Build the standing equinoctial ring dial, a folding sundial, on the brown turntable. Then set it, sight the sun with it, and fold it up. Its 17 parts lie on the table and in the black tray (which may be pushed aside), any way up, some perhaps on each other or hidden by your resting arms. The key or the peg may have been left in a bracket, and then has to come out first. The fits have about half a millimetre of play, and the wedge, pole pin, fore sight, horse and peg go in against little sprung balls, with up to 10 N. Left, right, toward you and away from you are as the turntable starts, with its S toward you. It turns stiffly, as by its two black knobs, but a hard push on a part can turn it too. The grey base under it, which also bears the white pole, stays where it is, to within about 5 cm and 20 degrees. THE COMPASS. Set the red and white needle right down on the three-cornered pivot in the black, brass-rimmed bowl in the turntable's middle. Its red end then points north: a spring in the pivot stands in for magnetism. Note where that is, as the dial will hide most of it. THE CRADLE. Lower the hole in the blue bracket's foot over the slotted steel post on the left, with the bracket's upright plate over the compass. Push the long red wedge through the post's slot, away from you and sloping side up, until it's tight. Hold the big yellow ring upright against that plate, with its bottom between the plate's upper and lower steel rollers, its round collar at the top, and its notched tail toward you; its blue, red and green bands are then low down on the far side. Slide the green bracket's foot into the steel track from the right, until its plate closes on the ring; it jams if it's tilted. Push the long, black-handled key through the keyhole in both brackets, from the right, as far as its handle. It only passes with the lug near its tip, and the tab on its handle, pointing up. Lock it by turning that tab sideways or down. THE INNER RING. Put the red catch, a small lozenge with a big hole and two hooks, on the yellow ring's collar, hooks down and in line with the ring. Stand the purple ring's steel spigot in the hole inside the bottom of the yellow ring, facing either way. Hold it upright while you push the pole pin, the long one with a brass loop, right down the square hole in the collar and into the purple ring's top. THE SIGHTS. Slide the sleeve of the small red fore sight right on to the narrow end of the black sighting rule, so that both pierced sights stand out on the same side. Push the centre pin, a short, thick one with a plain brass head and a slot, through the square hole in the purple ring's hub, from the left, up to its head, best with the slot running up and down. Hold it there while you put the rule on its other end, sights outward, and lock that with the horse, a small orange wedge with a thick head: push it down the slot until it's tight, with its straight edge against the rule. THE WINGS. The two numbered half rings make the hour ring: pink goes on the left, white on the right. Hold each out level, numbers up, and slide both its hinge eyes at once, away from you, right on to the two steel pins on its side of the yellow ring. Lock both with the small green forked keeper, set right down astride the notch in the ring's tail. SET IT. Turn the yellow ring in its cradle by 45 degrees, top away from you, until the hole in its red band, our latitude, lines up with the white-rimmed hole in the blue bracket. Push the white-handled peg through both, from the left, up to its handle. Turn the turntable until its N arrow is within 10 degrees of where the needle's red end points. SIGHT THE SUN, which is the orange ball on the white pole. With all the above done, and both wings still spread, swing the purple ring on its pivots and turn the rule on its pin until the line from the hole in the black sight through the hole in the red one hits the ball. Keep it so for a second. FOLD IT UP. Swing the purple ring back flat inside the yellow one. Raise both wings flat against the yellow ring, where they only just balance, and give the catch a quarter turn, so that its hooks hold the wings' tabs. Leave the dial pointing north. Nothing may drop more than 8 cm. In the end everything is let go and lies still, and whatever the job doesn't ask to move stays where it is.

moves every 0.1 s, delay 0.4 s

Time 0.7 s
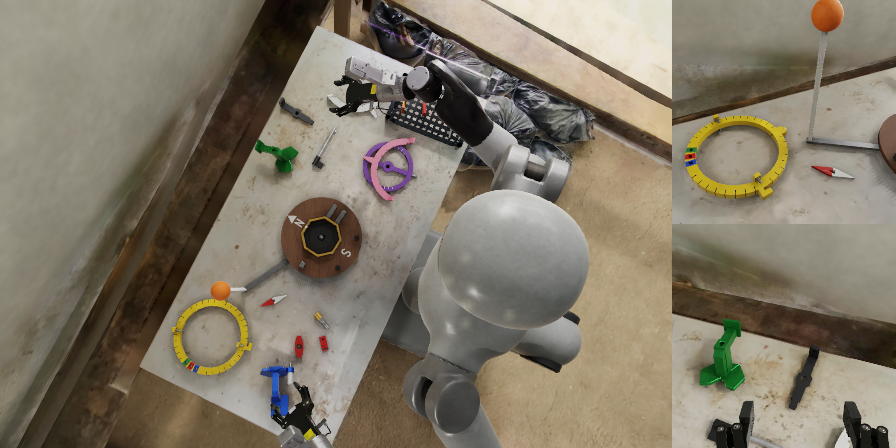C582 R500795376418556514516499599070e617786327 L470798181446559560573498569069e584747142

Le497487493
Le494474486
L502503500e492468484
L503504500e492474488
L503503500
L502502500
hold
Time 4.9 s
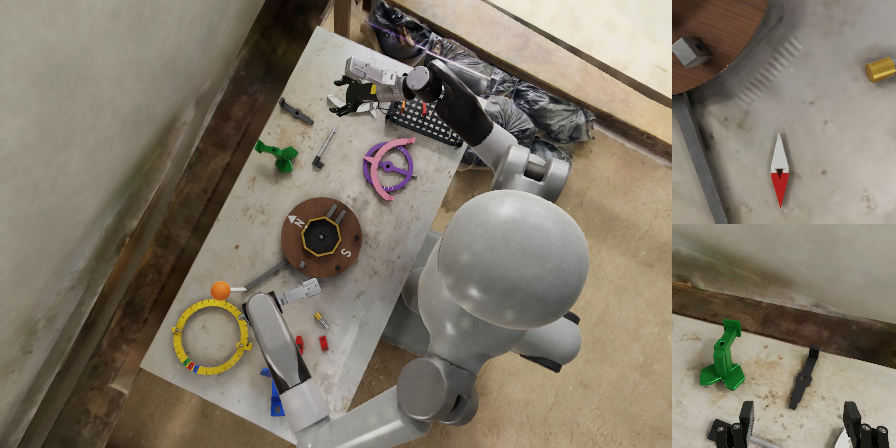C582 R500795376418556514516499599070e617786327 L449835234485599495540501408030e495753168

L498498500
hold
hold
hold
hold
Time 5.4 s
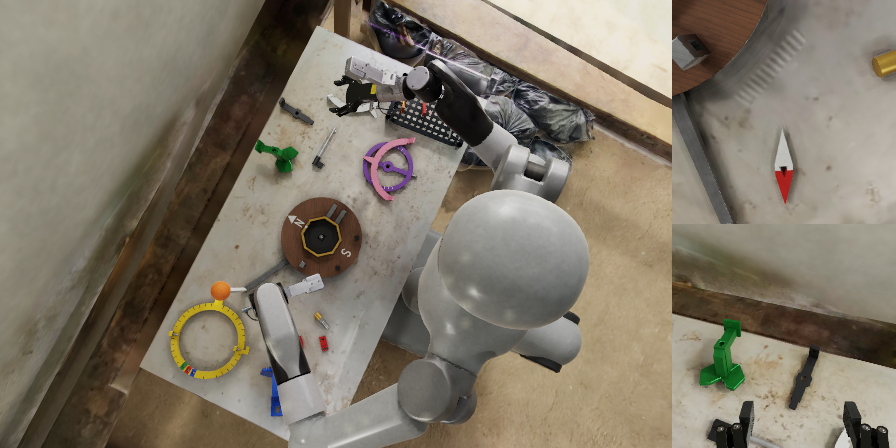C582 R500795376418556514516499599070e617786327 L449835235481598491538499408030e491751171

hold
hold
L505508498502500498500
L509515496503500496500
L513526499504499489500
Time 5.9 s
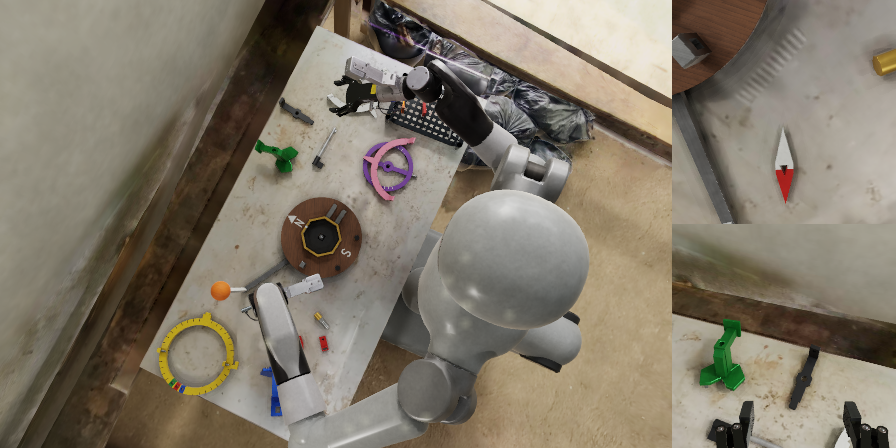C582 R500795376418556514516499599070e617786327 L448835235481598491538499408030e491751171

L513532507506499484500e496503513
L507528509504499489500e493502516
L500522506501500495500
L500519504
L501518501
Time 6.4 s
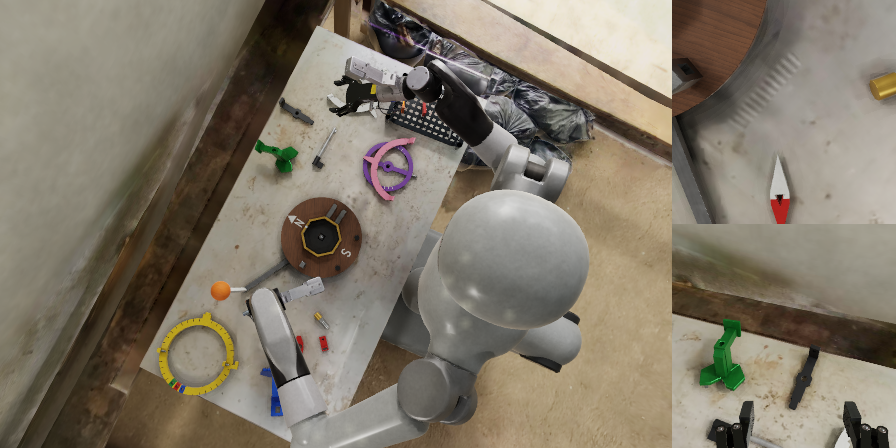C582 R500795376418556514516499599070e617786327 L453843236493600497538500408030e492752171

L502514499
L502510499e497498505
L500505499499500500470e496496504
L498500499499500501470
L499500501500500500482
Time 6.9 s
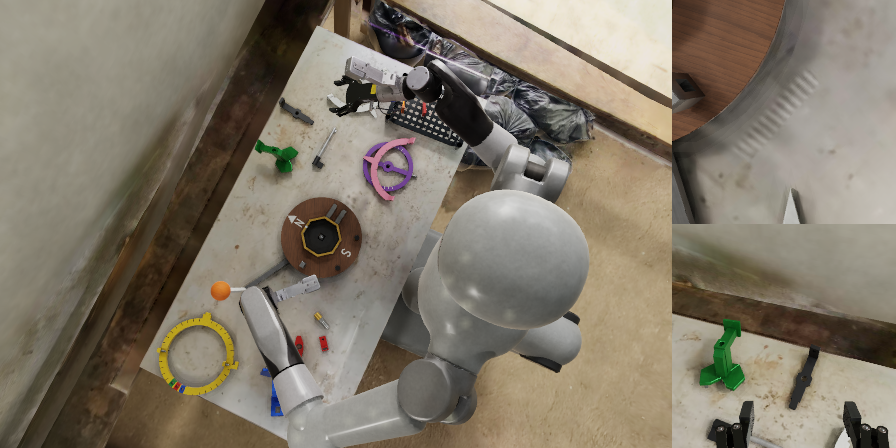C582 R500795376418556514516499599070e617786327 L454853238500600500539500408030e491754177

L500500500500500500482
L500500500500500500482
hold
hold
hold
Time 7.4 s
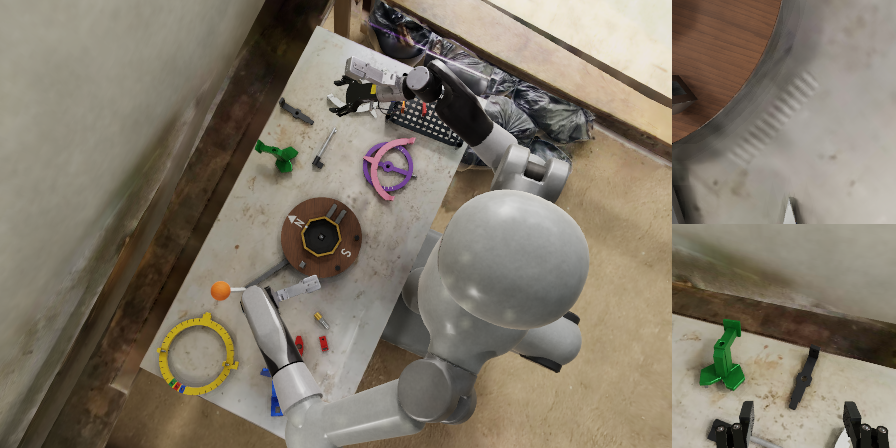C582 R500795376418556514516499599070e617786327 L454855238500600500539500408018e490753177

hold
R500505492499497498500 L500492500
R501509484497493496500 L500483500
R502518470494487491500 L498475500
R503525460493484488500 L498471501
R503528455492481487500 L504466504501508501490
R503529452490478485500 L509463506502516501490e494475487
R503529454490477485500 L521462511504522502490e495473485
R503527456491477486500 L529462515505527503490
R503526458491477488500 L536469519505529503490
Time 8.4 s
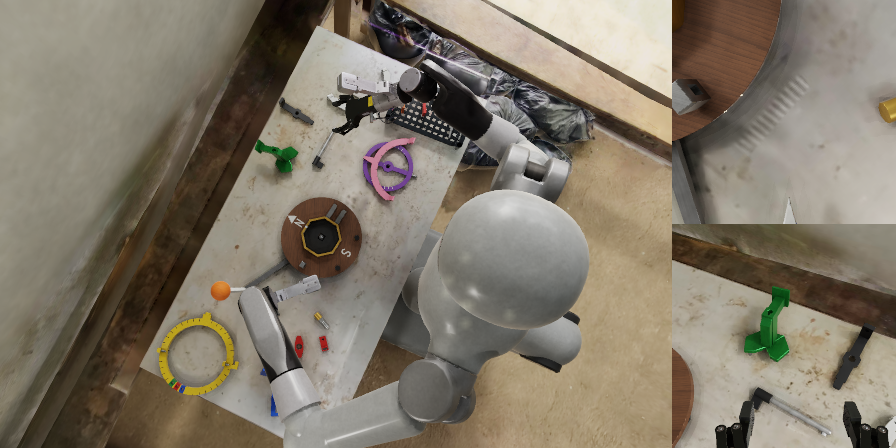C582 R501803360426566491496509600070e618782335 L455845238501600500536499407018e489749174

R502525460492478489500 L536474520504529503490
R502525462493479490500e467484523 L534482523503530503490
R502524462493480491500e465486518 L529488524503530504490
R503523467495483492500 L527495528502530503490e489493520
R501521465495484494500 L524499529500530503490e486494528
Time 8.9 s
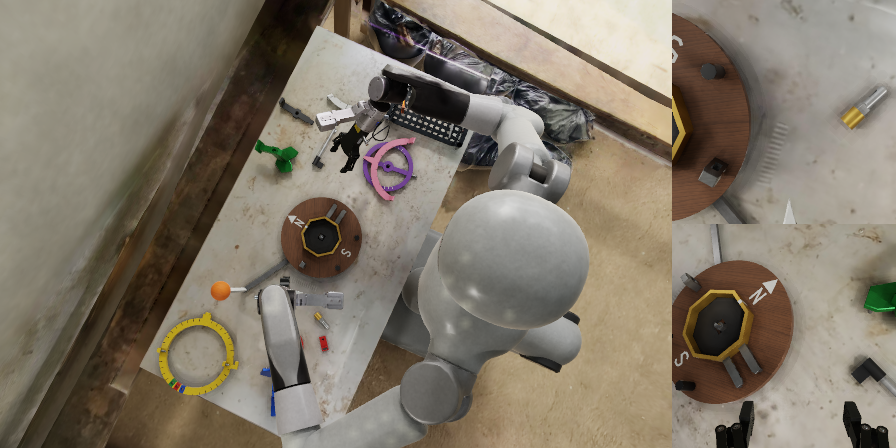C582 R504818334457576451461533586070e609774350 L469827246499600507491507401018e488740168

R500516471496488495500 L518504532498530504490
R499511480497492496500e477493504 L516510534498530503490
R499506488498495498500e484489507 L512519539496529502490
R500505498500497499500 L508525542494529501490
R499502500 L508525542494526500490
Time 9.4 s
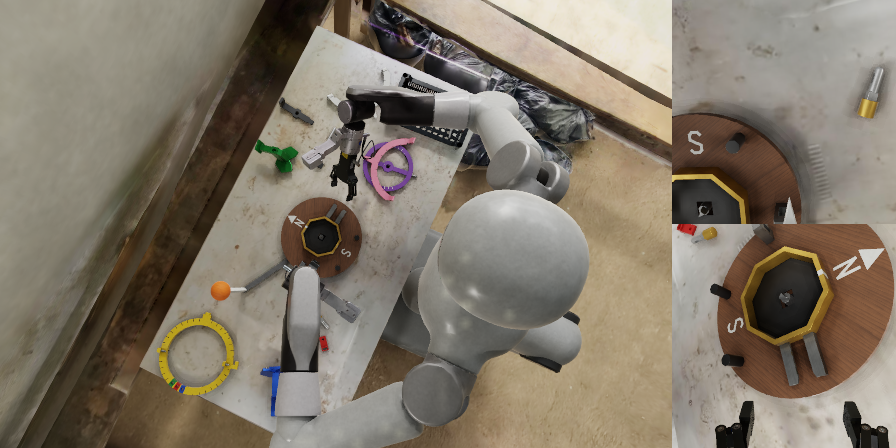C582 R506830315487573433442549565070e593770355 L483823259498599511440507421018e484738177

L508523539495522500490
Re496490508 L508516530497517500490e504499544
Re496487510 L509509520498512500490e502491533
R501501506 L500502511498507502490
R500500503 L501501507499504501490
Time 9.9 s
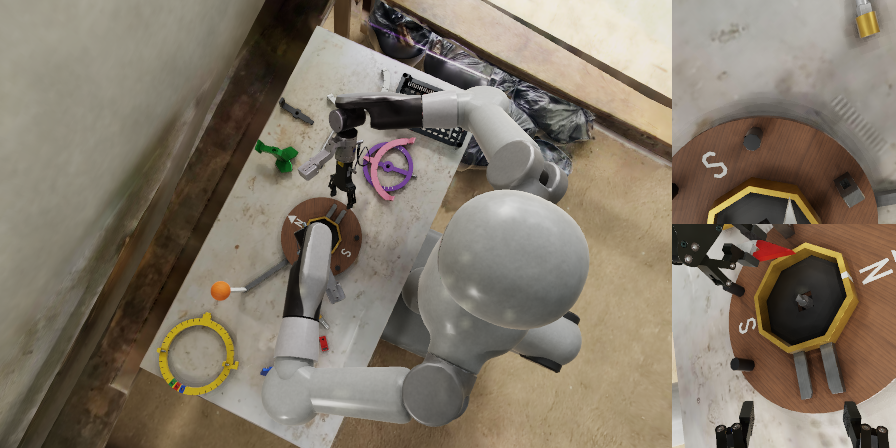C582 R506833310494571430439553559070e587768356 L488834279500600503408501461018e481742202

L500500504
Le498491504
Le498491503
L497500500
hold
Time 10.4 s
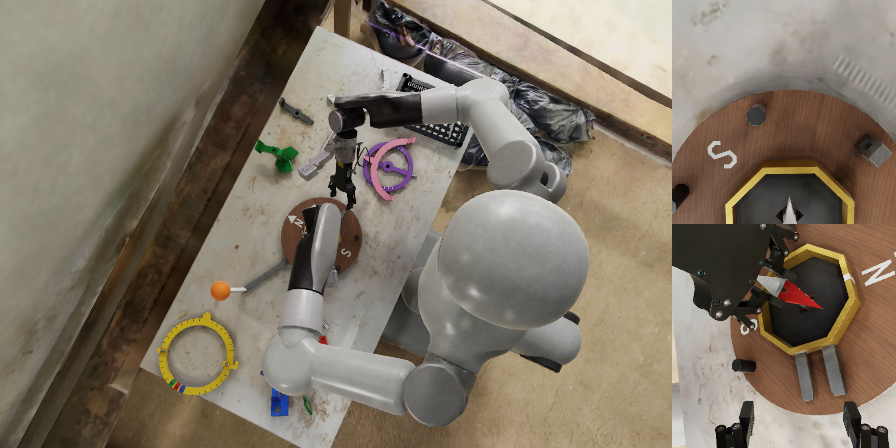C582 R506833310494571430439553559070e586765358 L491837287500600500403500477018e483741215

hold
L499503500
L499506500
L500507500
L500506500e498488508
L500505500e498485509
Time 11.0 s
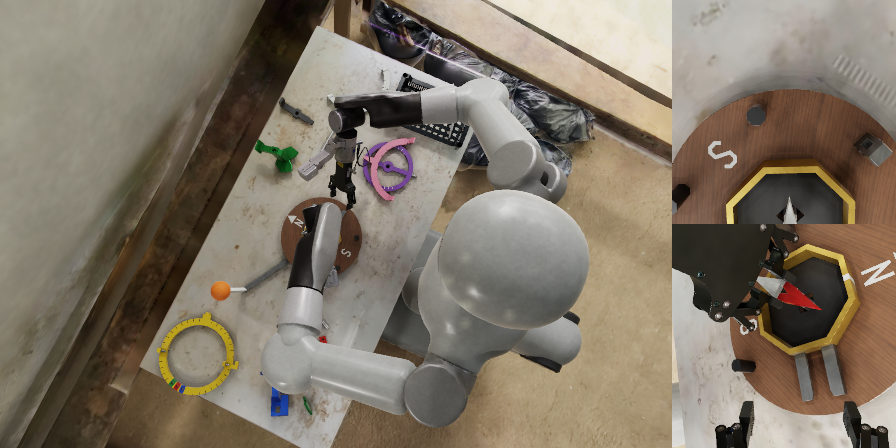C582 R506833310494571430439553559070e586765358 L491837287500600500403500477018e482739217

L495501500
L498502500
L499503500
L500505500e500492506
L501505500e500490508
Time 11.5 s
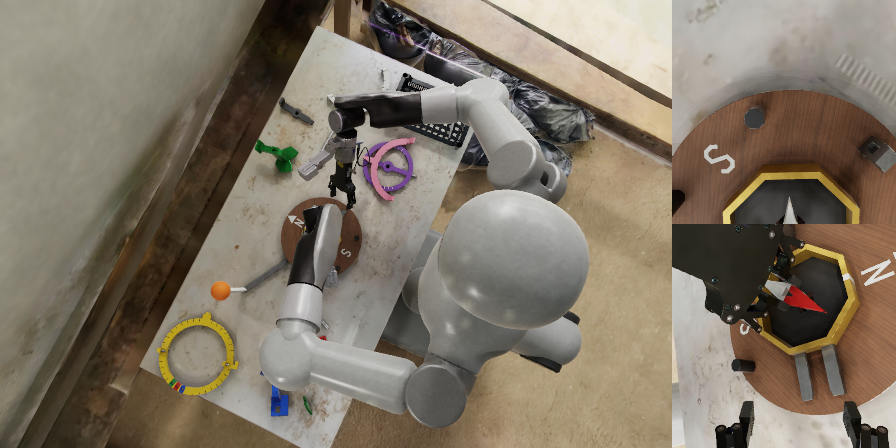C582 R506833310494571430439553559070e586765358 L491840286500600500403500477018e482737219

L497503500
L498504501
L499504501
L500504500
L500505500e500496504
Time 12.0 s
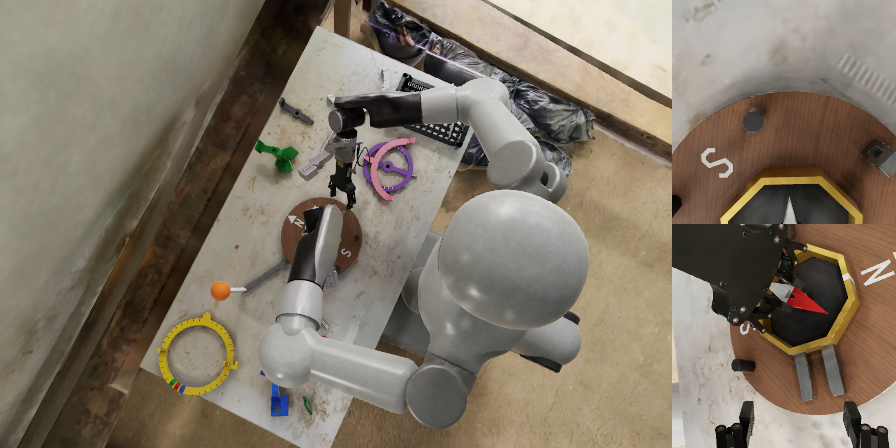C582 R506833310494571430439553559070e586765358 L491842286500600500403500477018e482735221

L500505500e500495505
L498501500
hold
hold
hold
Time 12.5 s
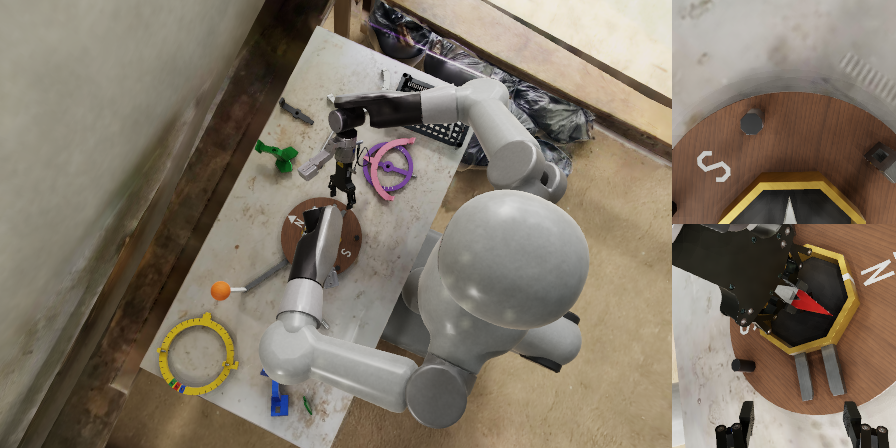C582 R506833310494571430439553559070e586765358 L491844286500600500403500477018e483735222

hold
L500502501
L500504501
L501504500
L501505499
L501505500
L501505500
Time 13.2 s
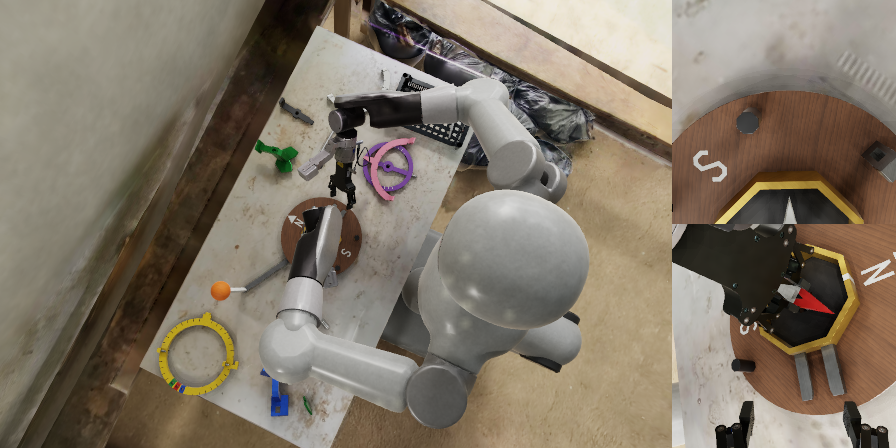C582 R506833310494571430439553559070e586765358 L491844286500600500403500477018e483734223

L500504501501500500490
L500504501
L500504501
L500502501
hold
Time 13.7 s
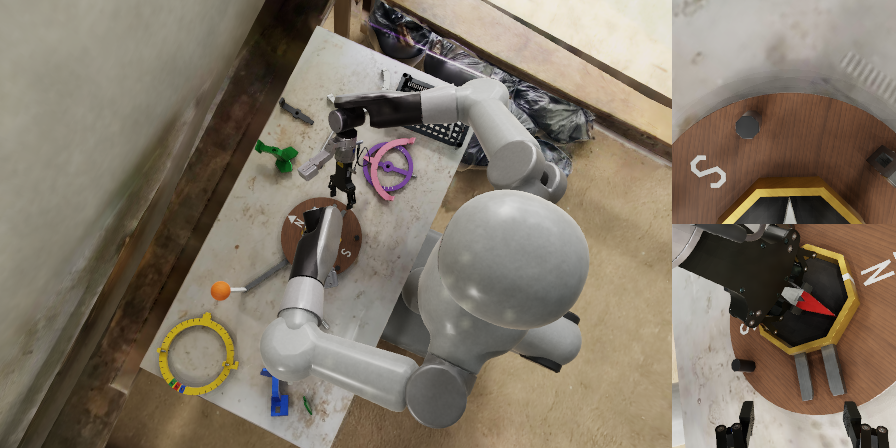C582 R506833310494571430439553559070e586765358 L491846286500600500403500477018e483736223

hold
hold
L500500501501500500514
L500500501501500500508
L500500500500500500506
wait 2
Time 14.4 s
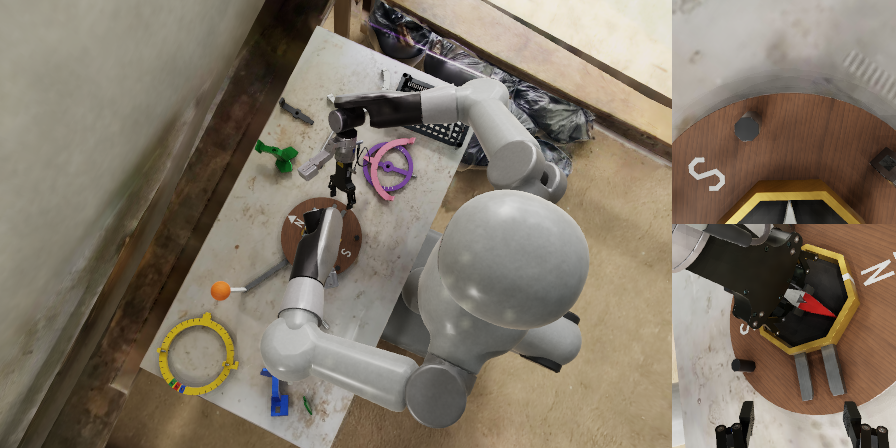C582 R506833310494571430439553559070e586765358 L491848286500600501403500477019e483736223

hold
L501491500
L500482500
L498476501501498500500
L498474500501496500500
L498474496504486501500
L497476492506476502500
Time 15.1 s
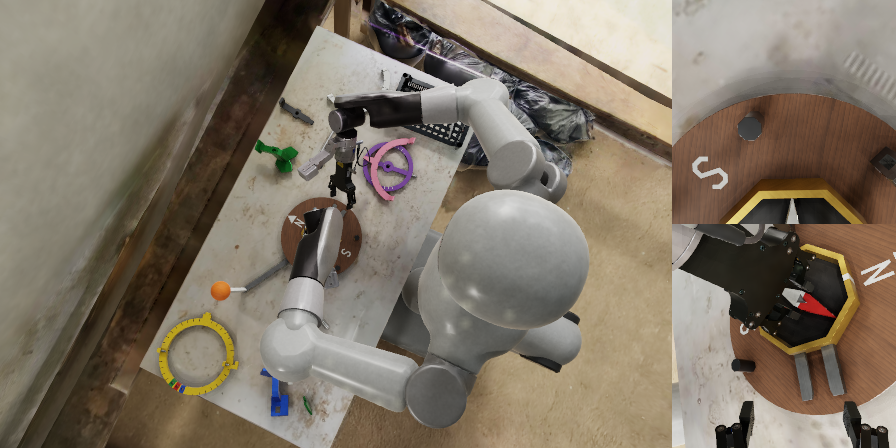C582 R506833310494571430439553559070e586765358 L491846286500600500403500477026e483735222

L497480483509473500500
L497482479512473500500
L495486471511472498500
L496489469511472496500
L494492465509472495500e510511437
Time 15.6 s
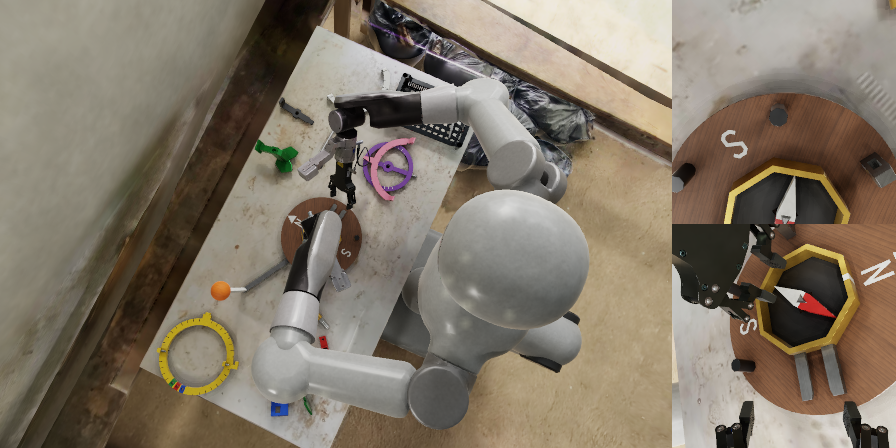C582 R506833310494571430439553559070e586765358 L491834284498600507412502452026e480729212

L494493462508471493500e515511438
L493495460506470492500
L492495459505471492500
L490495457504471492500
L489495454502470491500
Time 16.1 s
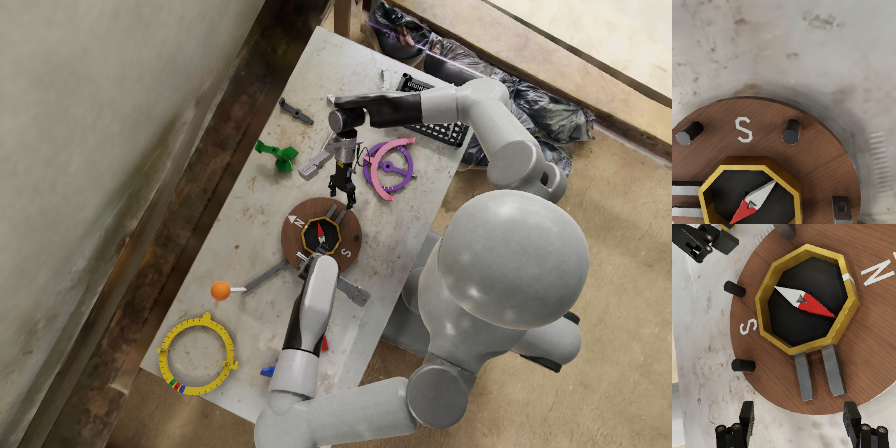C582 R506833310494571430439553559070e586765358 L488827270495597525448518417026e481730183

L487495453501470491500
L486495451500470492500e533496459
L486496449499470493500e534495463
L487497446498470492500
L485496444497470492500
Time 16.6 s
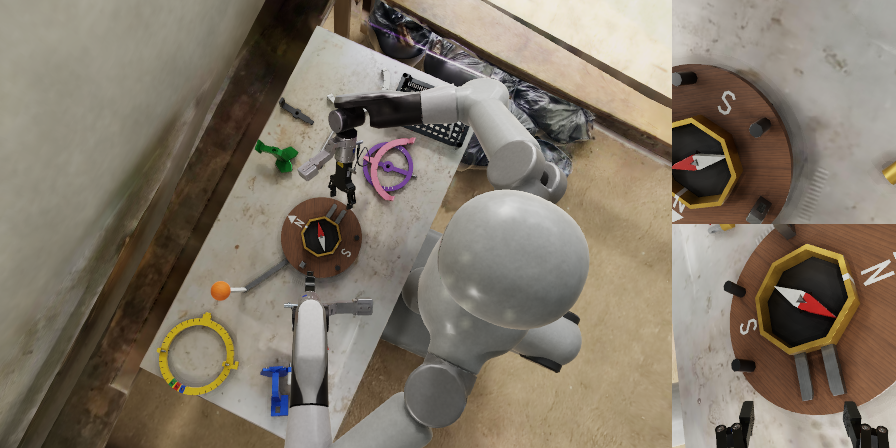C582 R506833310494571430439553559070e586765358 L483825248495596528502528404026e492729158

L482496442496470493500
L481496440495470494500
L480496439494470494500
L480495438494470495500
L480495438493471496500
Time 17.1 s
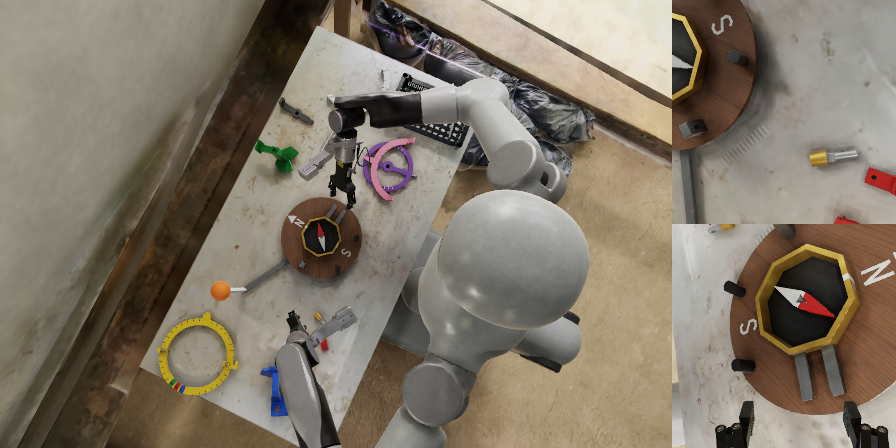C582 R506833310494571430439553559070e586765358 L476823221496597523556521420026e507724141

L480495437493471496500
L480494438493472497500
L482495443494474498500
L484495451495476499500
L489496465497482499500
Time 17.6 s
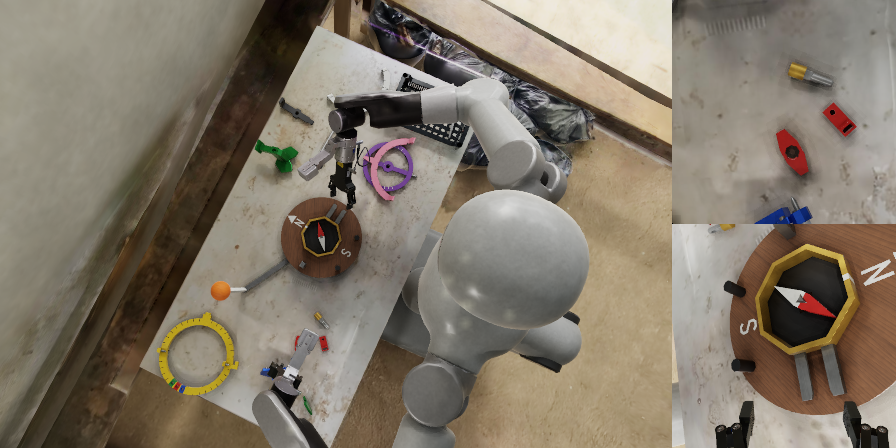C582 R506833310494571430439553559070e586765358 L467821190498600510591506460026e518719134

L492496477499487500500
L495497486499492500500e500494500
L496498492499495500500e499494501
L501501495
L501501498
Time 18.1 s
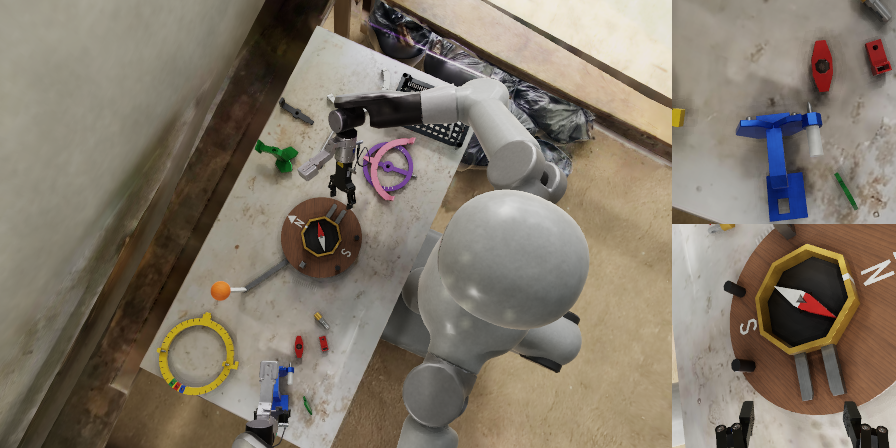C582 R506833310494571430439553559070e586765358 L460820166500600501600500499026e522717133

hold
hold
L500507502501500501513
L500515506501500501513
L505527513502502500509
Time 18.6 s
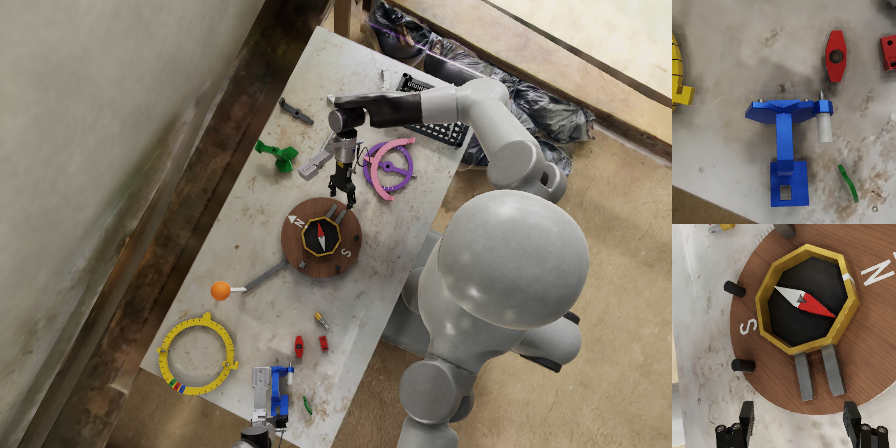C582 R506833310494571430439553559070e586765358 L459819163500600500600500505026e522716133

L506534520504503500500
L504535514500501499500
L499532507497499498500
L498526505498499498500
L500522501498499499500
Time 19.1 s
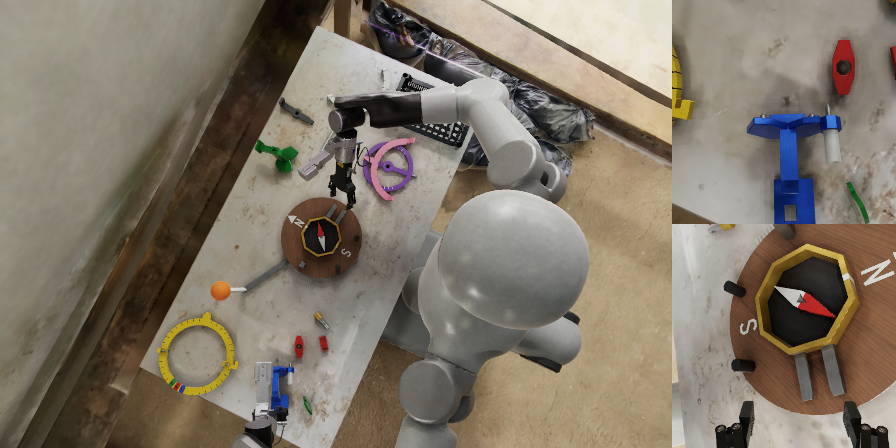C582 R506833310494571430439553559070e586765358 L459826167498600503600502504038e519718134

L501519499
L502518500
L501516500
L502515500
L502512499
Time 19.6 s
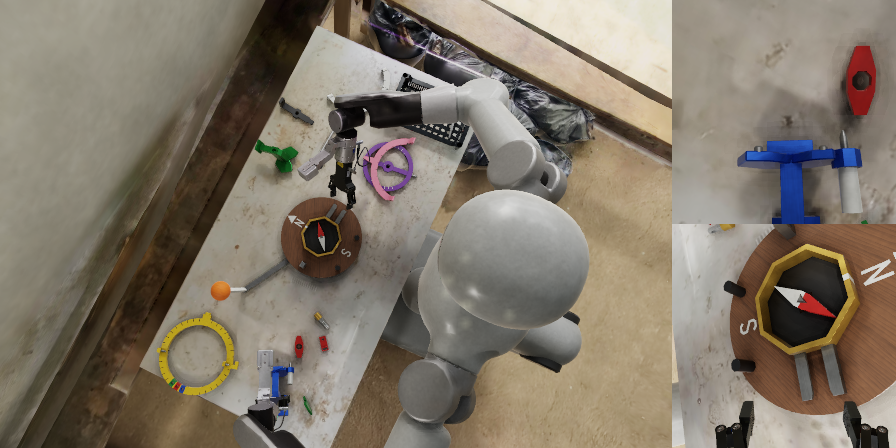C582 R506833310494571430439553559070e586765358 L458840170499600500600501506039e512725138

L502509499
L501504499500500500461
L501502500500500500461
L501501500500500499473
L501501500500500500482
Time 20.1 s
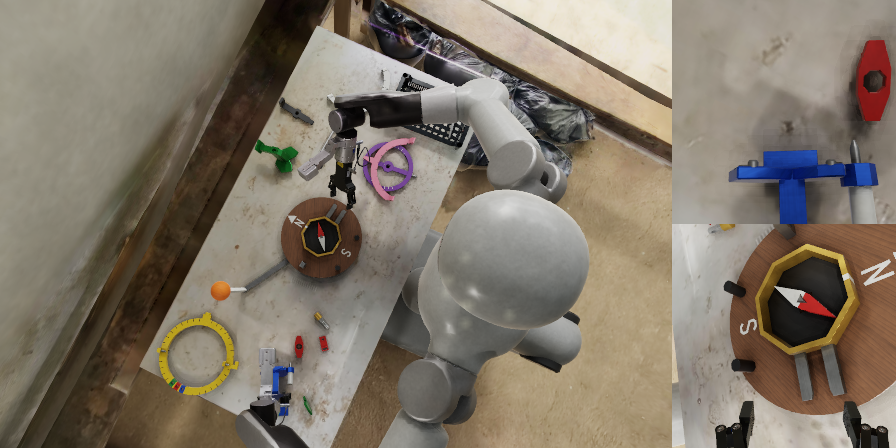C582 R506833310494571430439553559070e586765358 L458847170499600500600501506039e509728140

L501501500500500500482
L501501500500501500482
hold
hold
hold
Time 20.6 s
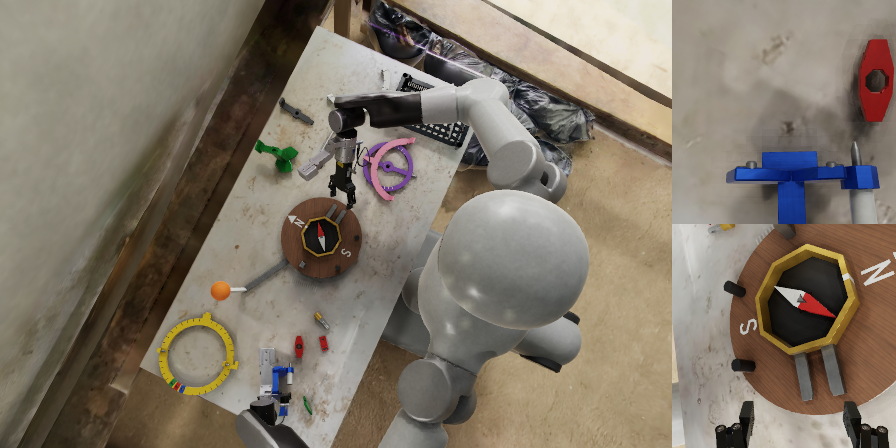C582 R506833310494571430439553559070e588765358 L458847170500600500600500506018e509728140

hold
R501498497499502503500 L501492500
R502495493497505506500 L501484500
R505493488494509510500 L499475499
R507493485493512514500 L496471500
R510494485491515516500 L495478514502502501490
R511495486489516517500 L495486527504505500490
R511497487489516516500e549502486 L497491546507509499490
R510497487488516516500 L496493558508512500490
R509497488489514514500 L498492564509513500490
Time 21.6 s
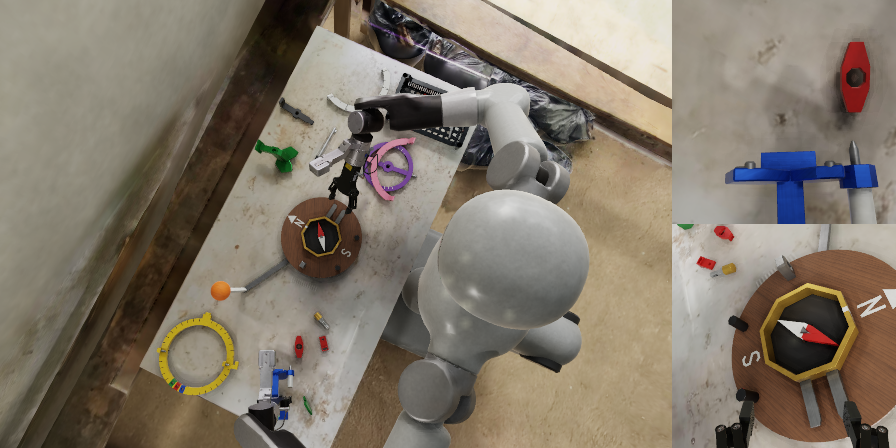C582 R505828306469561428439545565070e601768357 L459839170500600500600500505018e511725138

R507497488490513511500 L500491563509513499490
R505495488492509508500 L502490562509513499490
R505496488494506505500 L504488563509513499490e487518515
R502496492497504503500 L507487562508513499490e488519516
R502496493498503502500 L511488562509513499490
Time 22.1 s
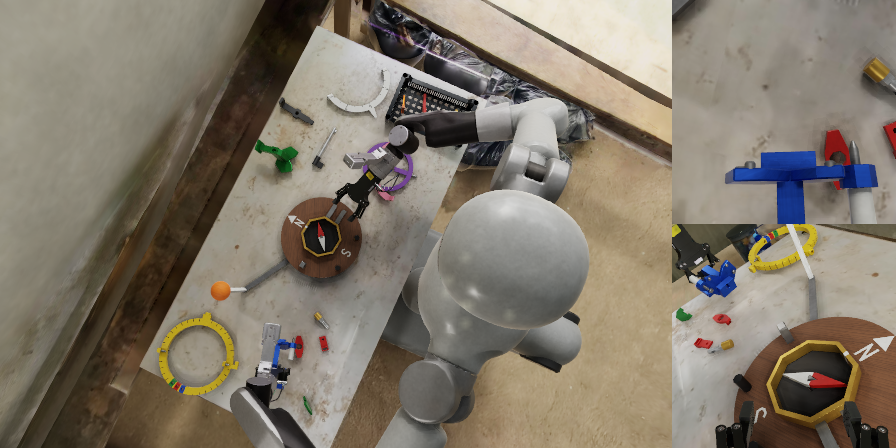C582 R506825301433532433445540574070e623770349 L459835195503599512599498487018e506728142

R501497497 L514487561509513499490
R501499497 L513485560508513499490
L516484560508512499490
L517484559508511499490
L521486558507510498490
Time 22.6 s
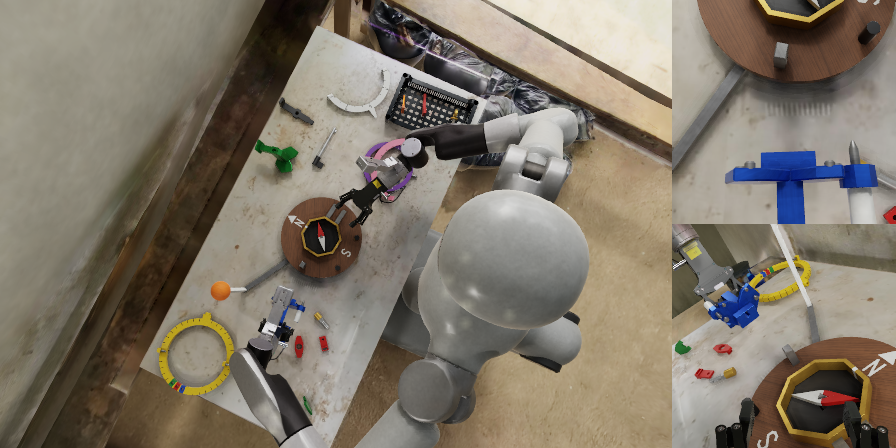C582 R508823298425523438449541576070e628772344 L463830225510596524593499464018e499736151

L523488558507509498490e489519528
L522494550506505497490e493519526
L522500542505502495490
L516503530503500496490
L510502522502498497490
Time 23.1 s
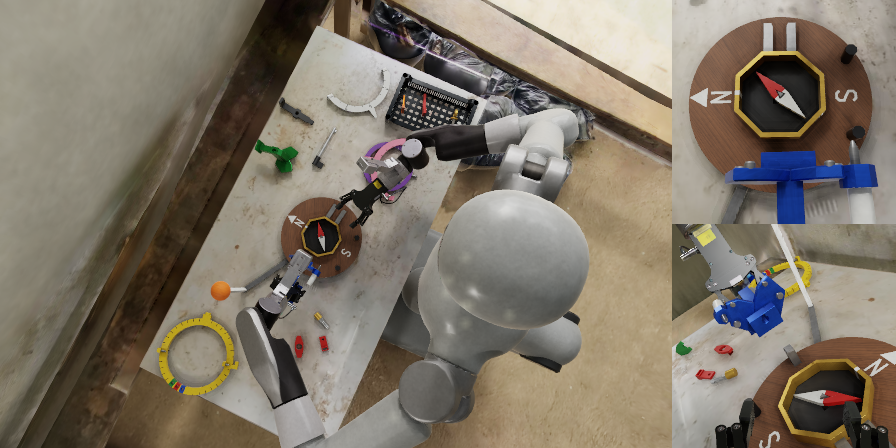C582 R508823297425522438449541576070e628772344 L472824255519592533585502447018e492742163

L506501513502498498490
L504500509
L501499504
L500498503
L499498501
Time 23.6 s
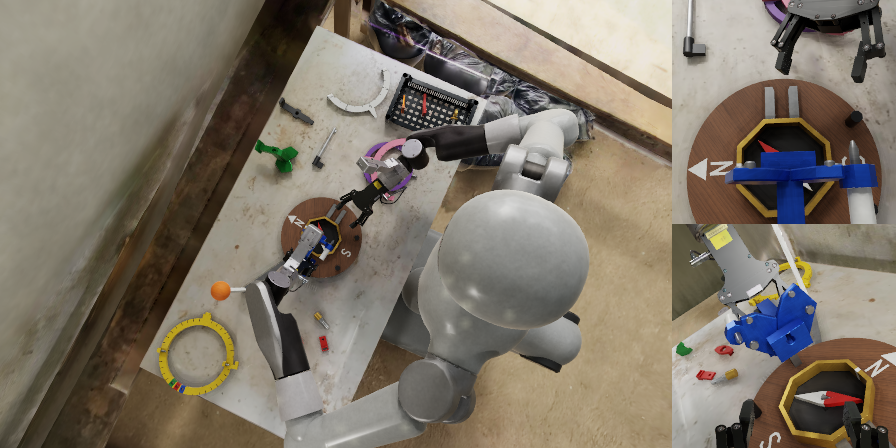C582 R508823297425522438449541576070e628772344 L481825271525589538584500445018e490749173

L499498501
L499498501
L498498502
L498498502
L499498501
L500497501
L499497502
L499498502
L499498501
L499498501
L499505502
L499511502
L500512501
L501510500499500499490
L500505500
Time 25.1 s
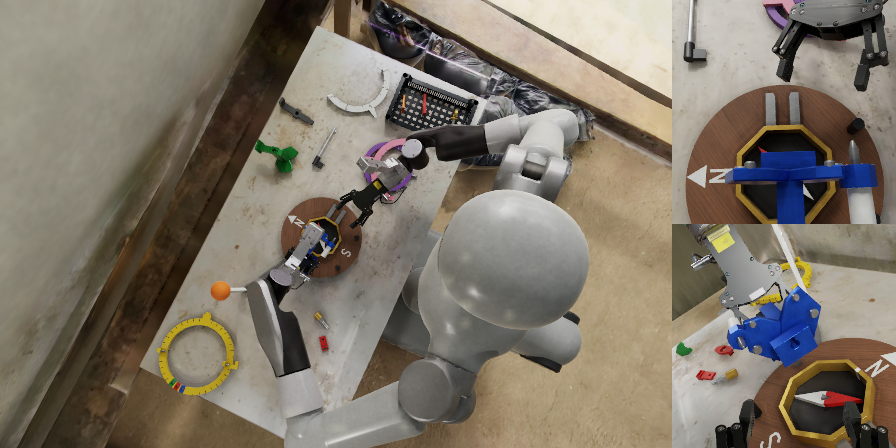C582 R508823297425522438449541576070e628772344 L481826272525589539584500446018e490750174

hold
hold
hold
L501500500
L502500500
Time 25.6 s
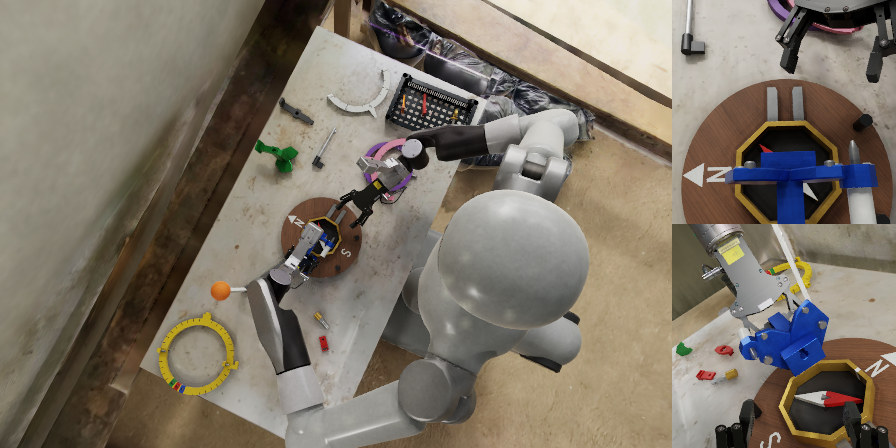C582 R508823297425522438449541576070e628772344 L481830272525589539584499446018e490752175

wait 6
L499502500
L499503500
L499504500
L500503501
L500504501
L500504501
L500505500
L499503500
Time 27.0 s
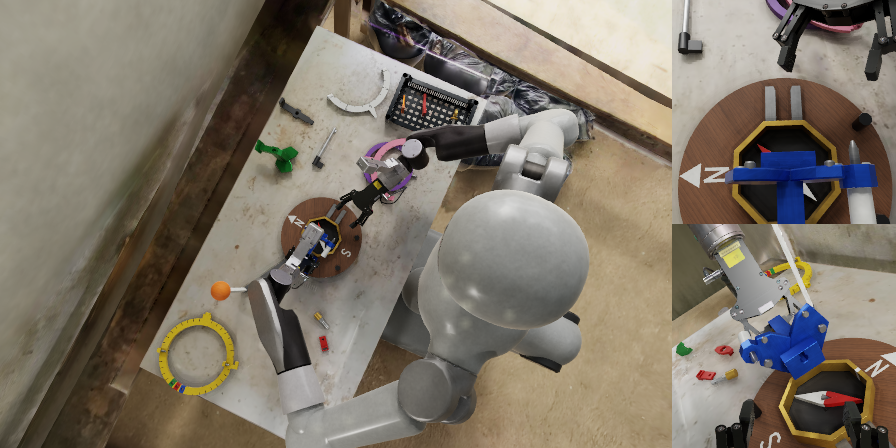C582 R508823297425522438449541576070e628772344 L482831272526589539584499446018e490752175

hold
hold
hold
hold
L500502501
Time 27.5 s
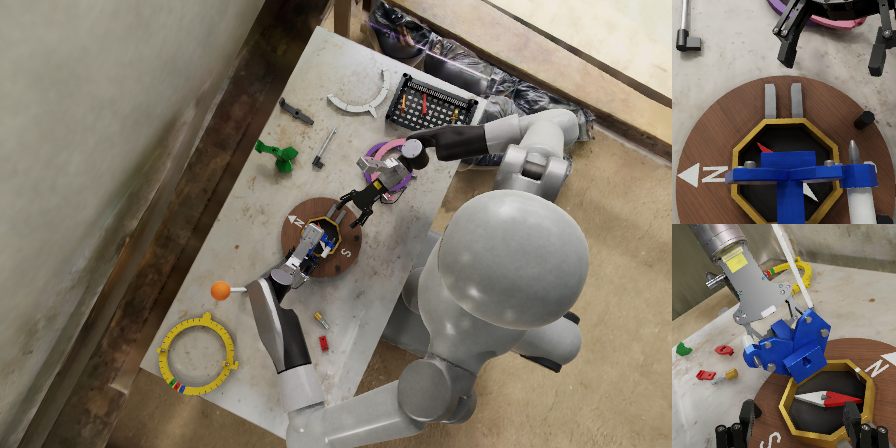C582 R508823297425522438449541576070e628772344 L481833272525589539584499446018e490753175

L500504501
L500503500
L500503500
L500504500
L500503500
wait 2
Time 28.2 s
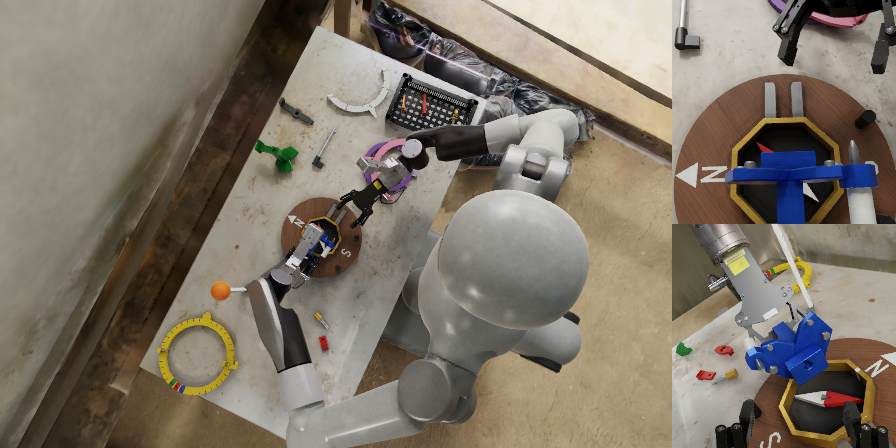C582 R508823297425522438449541576070e628772344 L481834272526589539584499446018e490753176

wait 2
L500503501
L500504500
L500504500
L500504500
L500504500
L500504500
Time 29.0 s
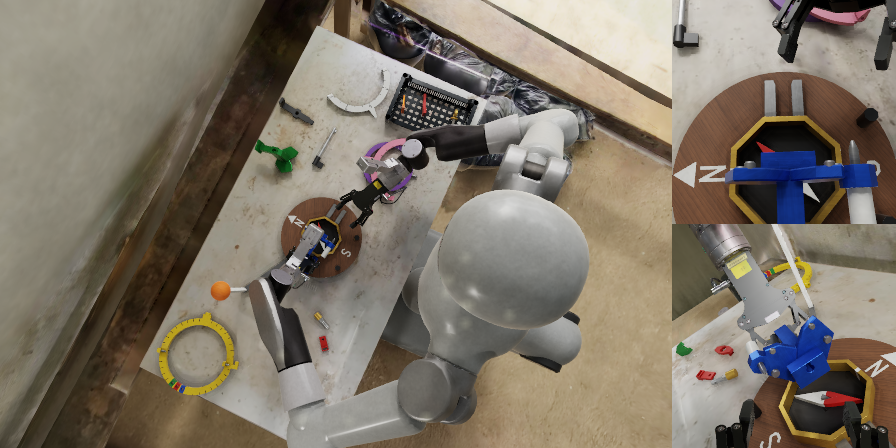C582 R508823297425522438449541576070e628772344 L481836272526589539584499446018e491753176

L500504500
L500504500
L500504500
L500504500
L500504500
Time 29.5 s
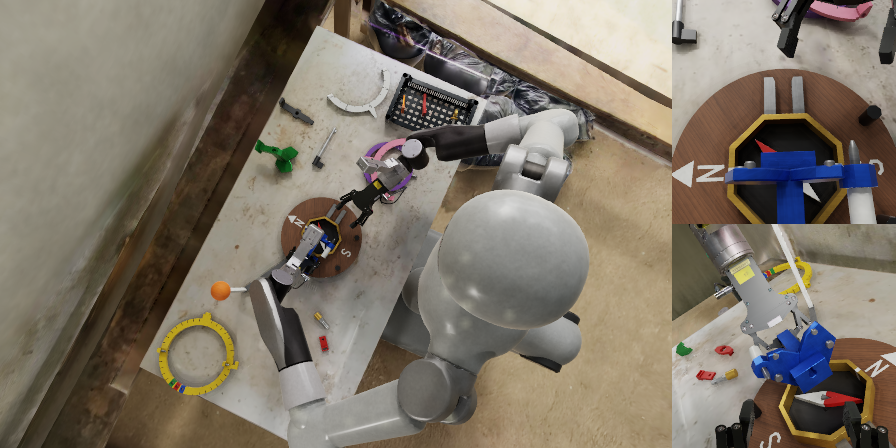C582 R508823297425522438449541576070e628772344 L481838272526589539584499446018e491754177

L500504500
L500502500
hold
hold
hold
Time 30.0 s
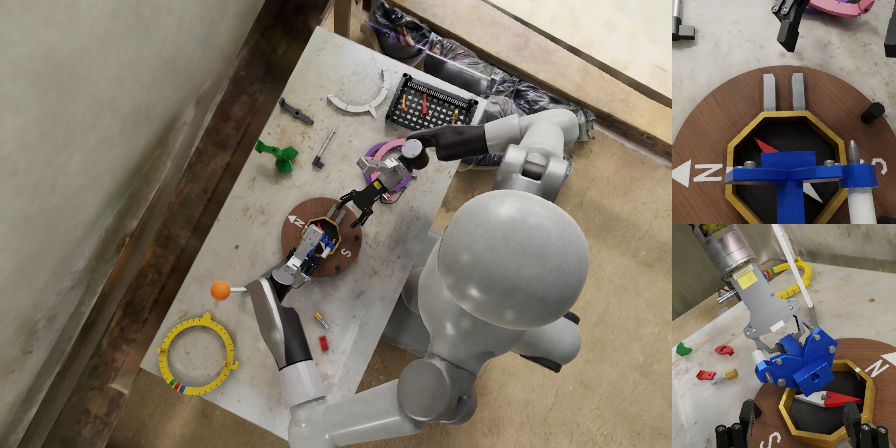C582 R508823297425522438449541576070e628772344 L481840272526589539584499446018e491755177

R505501508502498500460 L500500500500499501517
R510502515505496499460 L500500500500499501517
R519506531511496498462 L498494497500500500514
R526507540515495498481 L496487493
R532508547518495497492 L494483492
R534507550520495496500 L494483492
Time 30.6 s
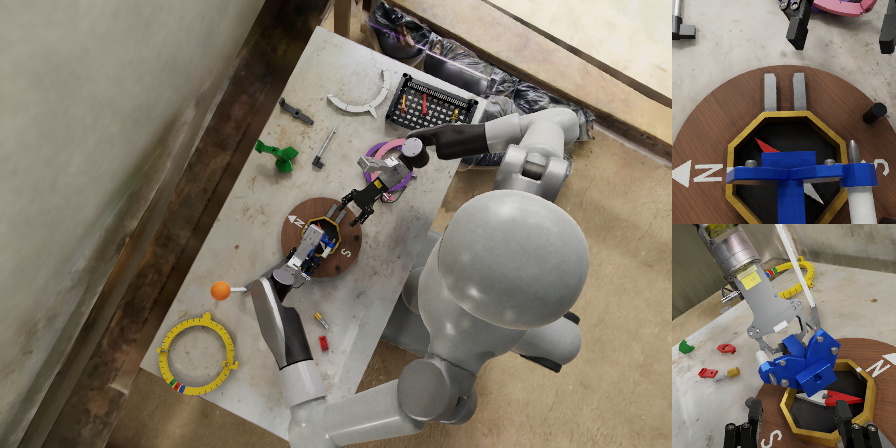C582 R509822298426523437448540575048e629770345 L482840273525589539584500446025e491755177

R536508551521493495500 L495487494
R537509551521492494500e504453521 L497491496
R536509552520490492500e498454519 L499496497
R536509550519488491500 L499498498
R536510553520486491500
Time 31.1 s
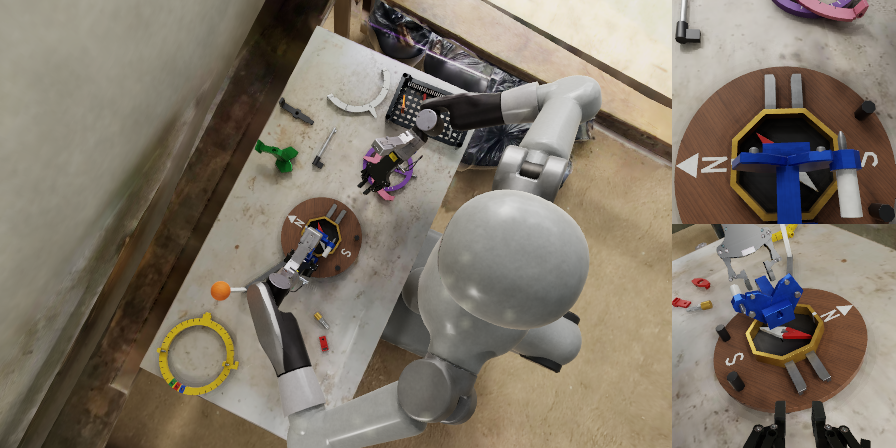C582 R523826320433544440442519579020e633752357 L480834270525589539584500446033e491752174

R537510553519485491500
R536510553517484491500
R536511553516482491500
R532509554515482493500
R527507554514482494500
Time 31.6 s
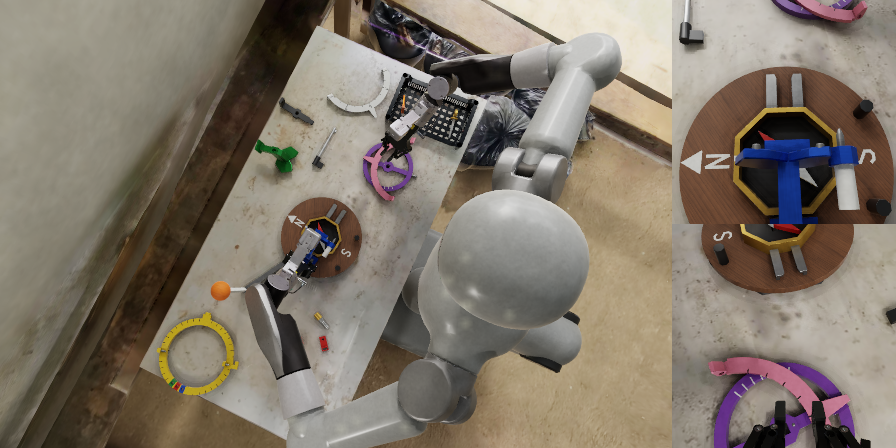C582 R541830346452571449428500569020e630731366 L479833269525589539584500446033e491751173

R525506553512482495500
R522506552511482497500
R520506547510484498500
R518505540508487498500
R514504529507490498500
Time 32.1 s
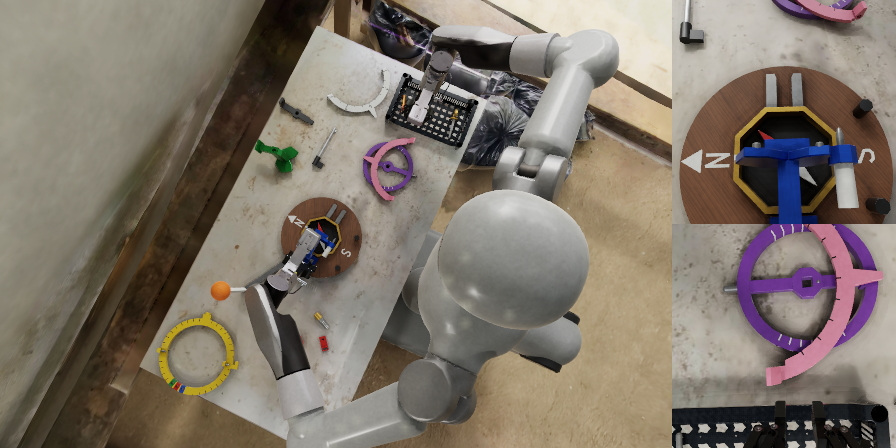C582 R561836372482590459407499537020e628730367 L479832269525589539584500446033e491751173

R509503520506493499500
R506501512504496499500e496492504
R504501508502498499500e496491504
R502498508
R500498505
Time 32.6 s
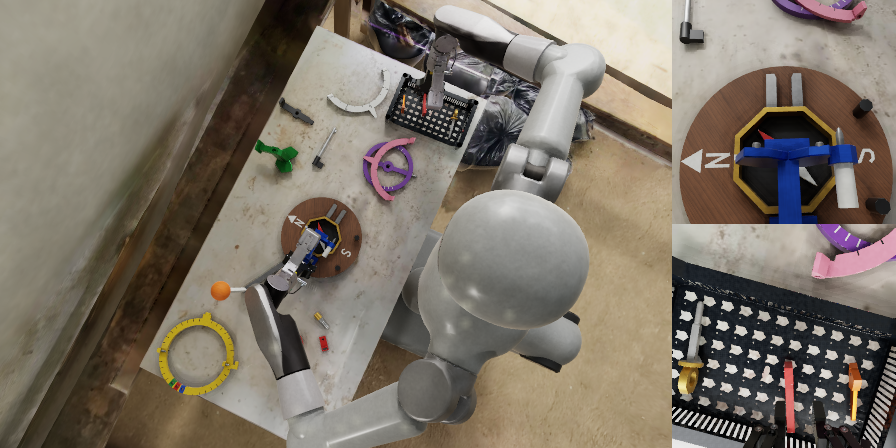C582 R572839392497596472401500511020e627738366 L479832269525589539584500446033e491751173

R501499503
R502499502
R501499502
R501499502
hold
